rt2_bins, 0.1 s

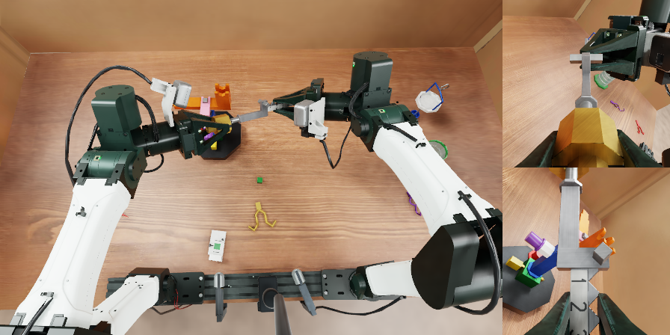R 377 -38 267, 21 94 -26, 67 6 74, 18. L 319 88 291, 35 -89 -28, -65 -45 62, 36. Camera 61 25 785, 32 0 -95, -2 -100 -1

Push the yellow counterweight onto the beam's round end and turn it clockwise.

0 128 128 128 128 128 128 243 128 128 128 128 128 128 190
